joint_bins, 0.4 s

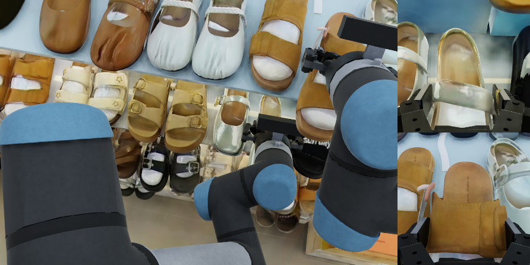R joints -176 -109 116 -142 -96 6, 485 -137 764, 72 -5 -70, -8 -100 0, 67. L joints -245 -67 126 -172 -50 -57, 493 -79 431, 71 0 -70, 1 -100 1, 58. Camera 114 24 1300, 35 7 -93, 20 -98 0

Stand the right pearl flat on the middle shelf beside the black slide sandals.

126 134 127 124 131 128 86 132 135 125 120 126 133 55
